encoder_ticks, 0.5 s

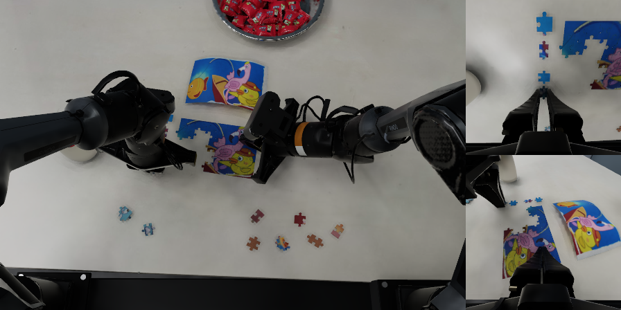R joints 27 119 -40 -55 -38 18, 294 -26 13, 27 67 -69, 92 -38 -1, 0. L joints -34 102 -52 6 47 -36, 237 142 14, -1 1 -100, -13 -99 0, 13. Camera -1 -4 704, 36 1 -93, 2 -100 0
2350,3403,1590,1418,1618,2251,0,1664,3208,1460,2121,2583,1644,13

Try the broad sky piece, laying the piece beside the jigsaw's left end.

2351,3406,1593,1420,1629,2251,0,1664,3209,1460,2121,2583,1644,28
